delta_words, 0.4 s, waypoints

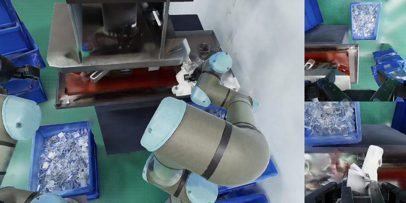R 264 805 667, -8 89 46, -99 0 -17, 29. L -369 555 429, -5 88 47, -99 2 -14, 88. Camera 995, 7 83 55, 100 -8 0

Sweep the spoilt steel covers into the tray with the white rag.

R right 44 down 47 away 82 tipaway 2 ccw 7 tipleft 1 close 29 L open 1
